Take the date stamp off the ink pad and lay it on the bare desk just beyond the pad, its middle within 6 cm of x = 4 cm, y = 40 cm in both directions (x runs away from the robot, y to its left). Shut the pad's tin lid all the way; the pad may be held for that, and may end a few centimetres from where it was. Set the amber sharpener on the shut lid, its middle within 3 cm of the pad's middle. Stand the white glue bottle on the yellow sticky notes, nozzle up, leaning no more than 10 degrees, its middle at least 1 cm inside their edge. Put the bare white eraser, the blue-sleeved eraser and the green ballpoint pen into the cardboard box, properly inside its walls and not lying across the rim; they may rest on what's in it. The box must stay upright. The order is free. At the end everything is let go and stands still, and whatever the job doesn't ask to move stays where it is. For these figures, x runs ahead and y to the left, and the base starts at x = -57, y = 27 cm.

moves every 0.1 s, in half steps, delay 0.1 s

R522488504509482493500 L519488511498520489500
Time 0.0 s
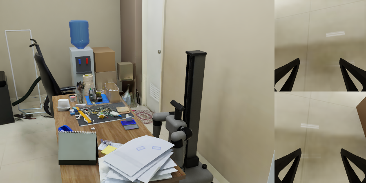C520 R425867743426566486465479591089e538813776 L474867611435566463467520592089e581814661

R543476511518462485500 L539476522495538477500
R555466524524452481500 L555466520494548470500
R561468531528450476500 L566472524494552464500
R565466526528446476500 L565470527494556464500
R559460525529446479500 L562464522493556466500
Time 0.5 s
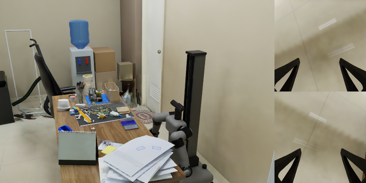C520 R438861744446580474431475568089e537804794 L484861618441579484508525597089e592805646

R555456530530446481500 L560456515491554467500
R556458529528446480500 L562460518491554465500
R554460532528446480500 L564466517491554465500
R552458533528446480500 L562462512491554467500
R549458535528446482500 L561460507491556467500
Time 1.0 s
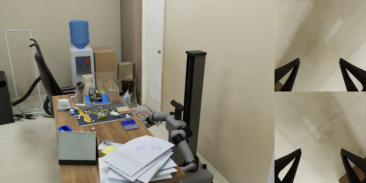C520 R456853749478594475404483521089e530780812 L499853626465594505559518579089e598781626

R549460535526446482500 L561464507493556468500
R555464537526450482500 L566466507492552469500
R558464540525452484500 L571468509491548471500
R578464554517470493500 L597466514492530482500
R596462569510488502500 L621464512492512493500
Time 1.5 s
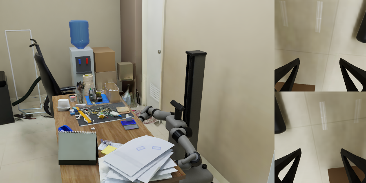C520 R472845757502599490403499476089e529756818 L516844631493599509590502543089e600758620

R609474586510494502500 L642476507492506493500
R608484594513494500500 L652488502493506491500
R598484593510494502500 L644488496492506493500
R593484589508494503500 L633484490491504495500e536398553
R575484576509496503500e559428485 L602482488492504499500
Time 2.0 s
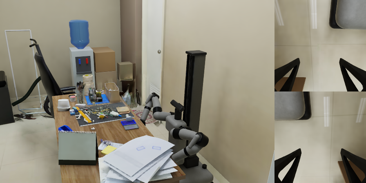C520 R500840776503600496405501469089e538724819 L552840634499600505593499537089e608724625

R554482558507496505500 L574480488493504502500
R523484536504494508500 L555486488491504501500
R524490534505496504500 L542492500
R510494512 L513492498
R499496504 L504494499
